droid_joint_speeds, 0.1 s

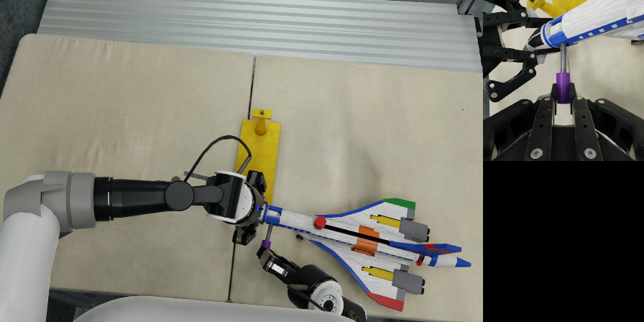R joints 15 -12 26 -123 34 38 44, 282 -62 90, 53 56 -64, -12 -70 -71, 17. L joints -62 12 -91 -89 135 15 63, 367 -42 87, 20 -28 -94, -95 16 -25, 37. Camera 98 -28 962, 39 3 -92, 8 -100 0

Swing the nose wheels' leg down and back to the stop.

[0.00, -0.01, 0.02, -0.01, -0.01, 0.00, -0.01, 1.00, 0.01, -0.01, 0.02, 0.00, 0.00, 0.01, 0.00, 0.61]
